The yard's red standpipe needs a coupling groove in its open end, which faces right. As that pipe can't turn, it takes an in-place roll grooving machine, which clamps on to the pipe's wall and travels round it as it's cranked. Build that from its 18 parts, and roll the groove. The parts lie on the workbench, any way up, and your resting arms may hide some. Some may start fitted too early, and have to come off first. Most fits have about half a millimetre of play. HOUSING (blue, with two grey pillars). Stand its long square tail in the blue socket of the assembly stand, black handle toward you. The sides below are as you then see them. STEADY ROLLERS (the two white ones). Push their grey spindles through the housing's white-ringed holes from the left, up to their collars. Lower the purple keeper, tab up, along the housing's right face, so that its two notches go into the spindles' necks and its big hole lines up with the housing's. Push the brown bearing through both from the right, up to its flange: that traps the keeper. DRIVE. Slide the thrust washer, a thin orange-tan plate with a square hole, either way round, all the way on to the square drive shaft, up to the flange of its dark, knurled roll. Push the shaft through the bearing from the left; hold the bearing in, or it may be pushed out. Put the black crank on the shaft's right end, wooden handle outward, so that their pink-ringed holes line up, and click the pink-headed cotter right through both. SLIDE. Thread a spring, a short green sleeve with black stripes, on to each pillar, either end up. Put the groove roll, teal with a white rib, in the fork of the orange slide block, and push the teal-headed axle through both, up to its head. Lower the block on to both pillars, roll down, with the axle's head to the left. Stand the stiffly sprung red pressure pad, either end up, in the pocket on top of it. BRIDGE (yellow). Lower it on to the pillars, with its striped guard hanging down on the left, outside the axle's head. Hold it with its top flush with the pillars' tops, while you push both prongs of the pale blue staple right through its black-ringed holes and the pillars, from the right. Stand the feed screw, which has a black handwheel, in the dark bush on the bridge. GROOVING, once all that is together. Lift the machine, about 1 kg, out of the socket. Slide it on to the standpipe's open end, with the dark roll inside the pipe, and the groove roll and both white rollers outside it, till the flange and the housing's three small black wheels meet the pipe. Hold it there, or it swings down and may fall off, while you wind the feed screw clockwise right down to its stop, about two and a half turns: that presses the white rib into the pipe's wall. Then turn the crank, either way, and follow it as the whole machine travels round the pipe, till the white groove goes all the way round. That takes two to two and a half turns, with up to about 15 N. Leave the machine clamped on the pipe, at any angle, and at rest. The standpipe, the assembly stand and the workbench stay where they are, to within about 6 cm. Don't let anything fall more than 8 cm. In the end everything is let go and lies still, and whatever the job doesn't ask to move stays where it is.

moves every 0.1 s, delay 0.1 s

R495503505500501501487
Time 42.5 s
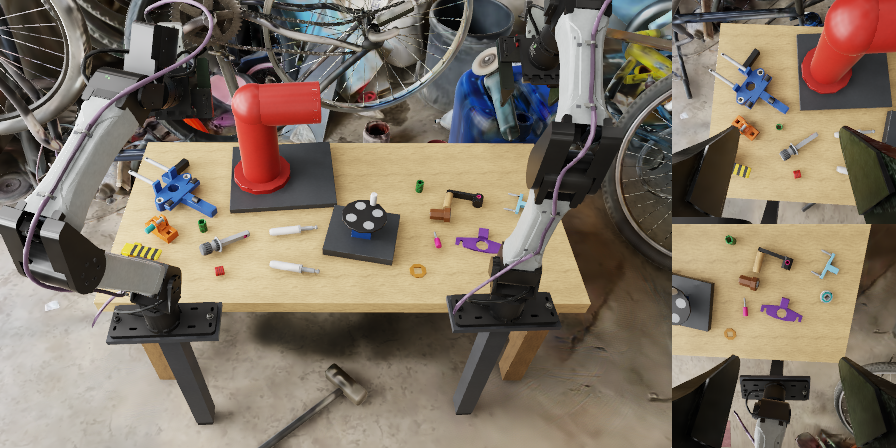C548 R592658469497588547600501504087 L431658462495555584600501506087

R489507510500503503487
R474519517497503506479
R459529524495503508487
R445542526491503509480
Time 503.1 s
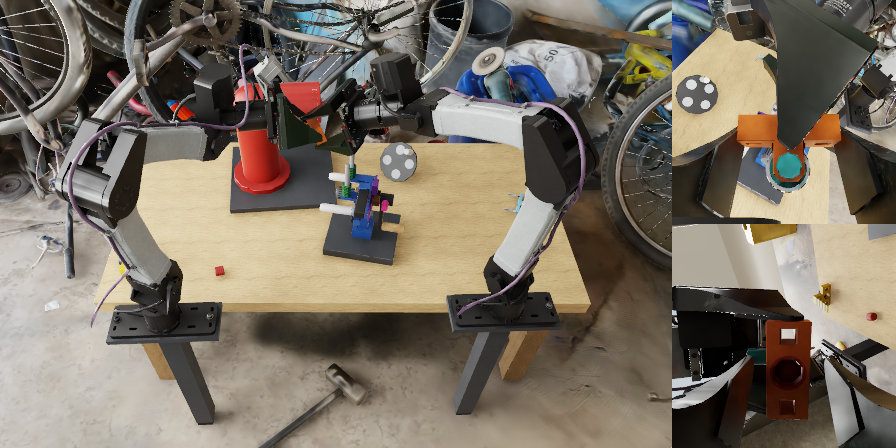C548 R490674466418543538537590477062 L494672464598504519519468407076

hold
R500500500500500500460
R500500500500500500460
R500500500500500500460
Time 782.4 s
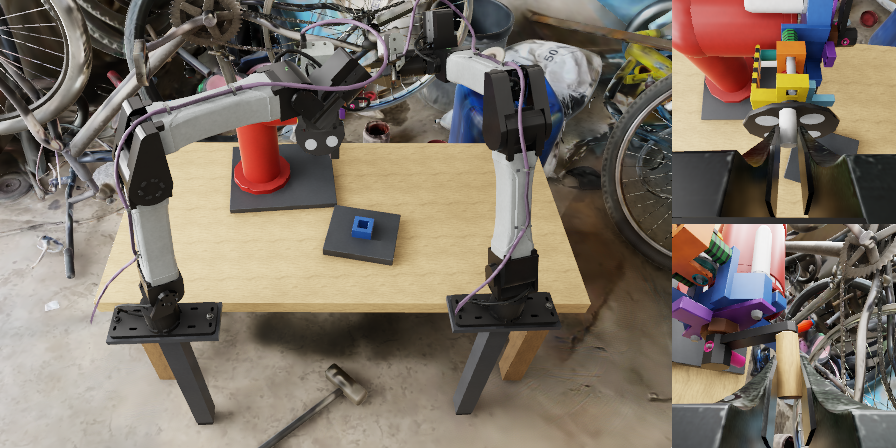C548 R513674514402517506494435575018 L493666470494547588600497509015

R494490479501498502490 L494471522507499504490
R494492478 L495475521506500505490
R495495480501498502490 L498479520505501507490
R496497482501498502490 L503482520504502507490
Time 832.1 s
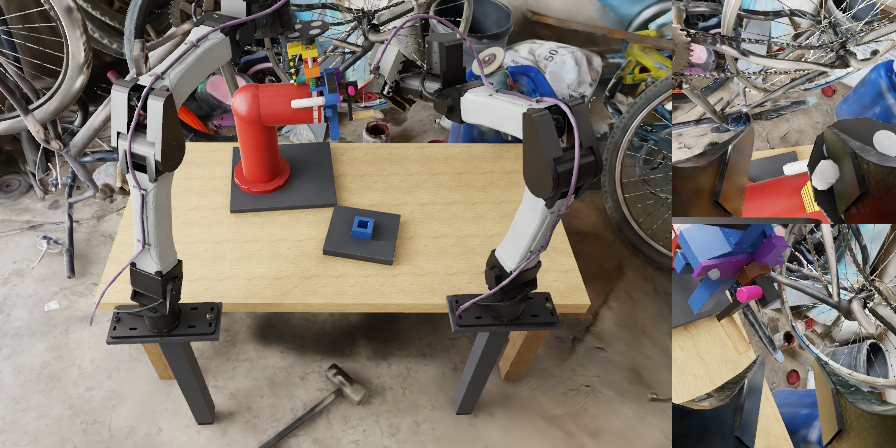C548 R521673501432527568524421556043 L472650528520526595597481485061

R467464467548496471500 L485503499499496504500
R470464466545496474500 L485503499499496504500
R474468473537498481500 L485502499499496504500
R476473479529498487500 L485502499499496504500
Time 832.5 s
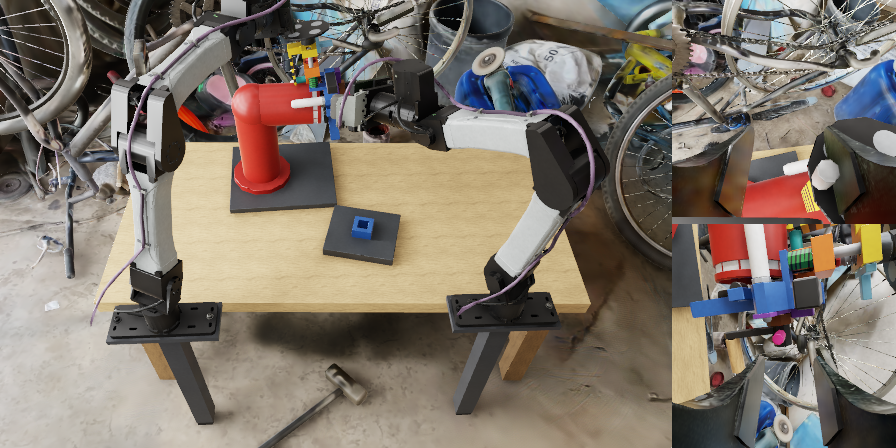C548 R509672490431524568495404529043 L472650528520526595597482485061

R484479492519500495500 L485503499498496504500
R488486502511501500500 L485502499499496504500
R493491505506502502500 L485502499499496504500
R494492504504502502500 L485502499499496504500
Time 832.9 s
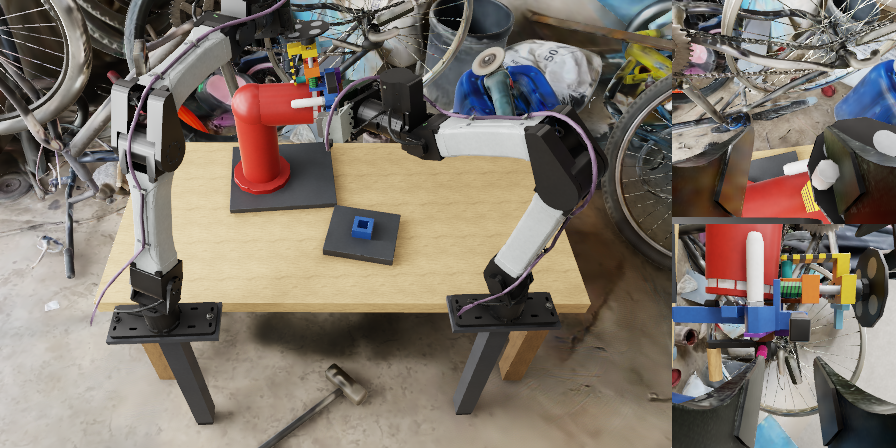C548 R505671489431522569487403518043 L472650528520526595597482485061

R496486501505502504500 L485502499499496504500
R496483501505501505500 L485503499499496504500
R496483500505501505500 L485503499499496504500
R495483500505501505500 L485502499499496504500
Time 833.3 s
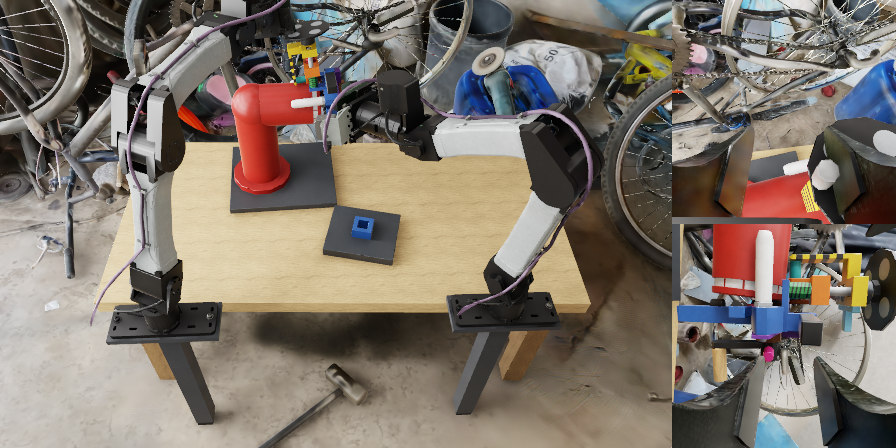C548 R505671489431521569487402518043 L472650528520526595597482485061

R496484500505501504500 L485502499499496504500
R496488500504500503500 L485503499498496504500
R498491501502500502500 L485503499498496504500
R499494501 L485502499499496504500
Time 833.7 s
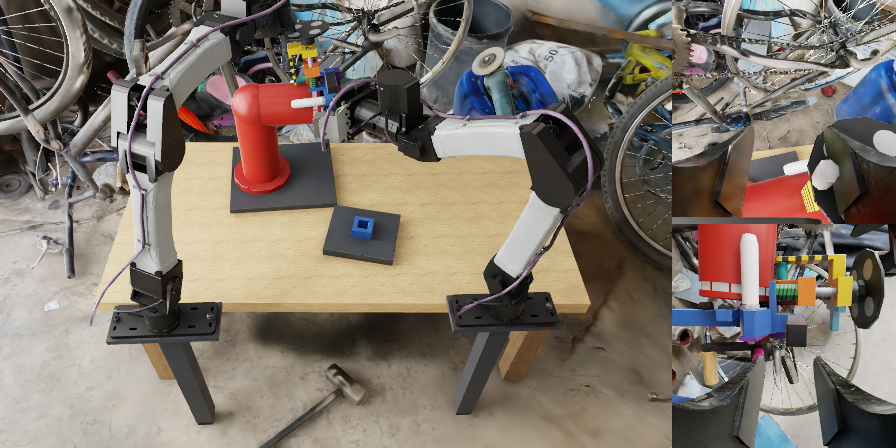C548 R505667489431517570490401514043 L472650528520526595597482485061

R499497500 L485502499499496504500
L485503499499496504500
L485503499498496504500
L485503499499496504500
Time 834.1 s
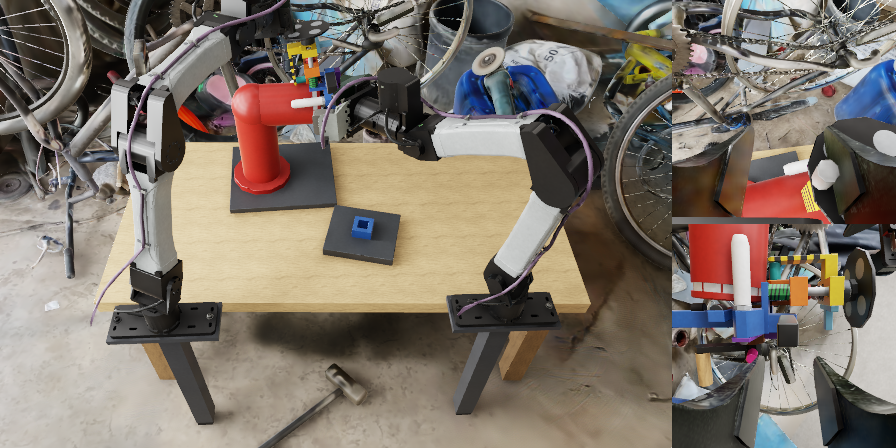C548 R504667489431516570491401514043 L472650528520526595597482485061

R497502503 L485502499499496504500
R495503507499501498500 L485502499499496504500
R492503509500501499500 L485503499498496504500
R491504510 L485503499498496504500
R491505510 L485502499499496504500
